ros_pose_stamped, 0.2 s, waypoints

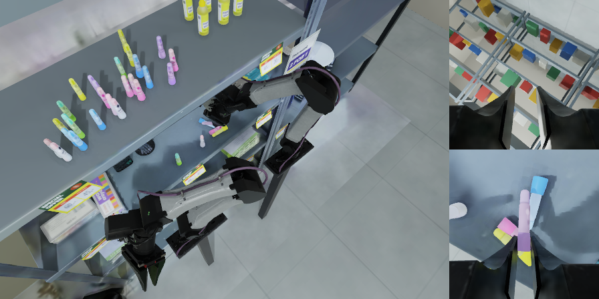R 286 -80 55, 52 33 -79, 61 -79 6, 15. L -60 430 135, -43 56 -71, -10 -81 -58, 26. Camera -228 296 967, 37 -31 -87, -64 -77 0
right_pose: {position: {x: 0.2856, y: -0.0798, z: 0.0547}, orientation: {x: -0.892, y: -0.313, z: -0.315, w: 0.076}}
right_gripper: {position: 0.0151}
left_pose: {position: {x: -0.0602, y: 0.4302, z: 0.1347}, orientation: {x: -0.924, y: -0.022, z: 0.223, w: 0.309}}
left_gripper: {position: 0.0260}

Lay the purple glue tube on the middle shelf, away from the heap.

right_pose: {position: {x: 0.2851, y: -0.0789, z: 0.0616}, orientation: {x: -0.892, y: -0.314, z: -0.317, w: 0.076}}
right_gripper: {position: 0.0000}
left_pose: {position: {x: -0.0602, y: 0.4300, z: 0.1346}, orientation: {x: -0.925, y: -0.022, z: 0.222, w: 0.309}}
left_gripper: {position: 0.0261}
